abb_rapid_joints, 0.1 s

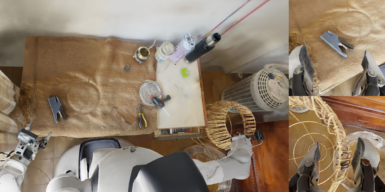R joints -35 -3 -38 -44 68 12 -5, 107 -925 -14, 5 -77 -64, -98 -16 11, 56. L joints 158 -70 -131 -129 56 -45 0, 247 345 170, 82 -47 -33, -49 -87 0, 84. Camera 174 215 1265, 18 -31 -93, -7 -95 30
T_ROB_R: MoveAbsJ [-35.3,-3.1,-37.9,-43.8,68.4,12.4,-5.4], vmax, fine, tool0;
T_ROB_R: g_MoveTo 56.1;
T_ROB_L: MoveAbsJ [157.6,-69.7,-131.1,-128.8,55.7,-45.1,-0.3], vmax, fine, tool0;
T_ROB_L: g_MoveTo 84.2;

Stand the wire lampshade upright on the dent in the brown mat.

T_ROB_R: MoveAbsJ [-37.7,-5.0,-39.1,-41.9,71.4,10.8,-5.7], vmax, fine, tool0;
T_ROB_R: g_MoveTo 54.9;
T_ROB_L: g_MoveTo 85.1;
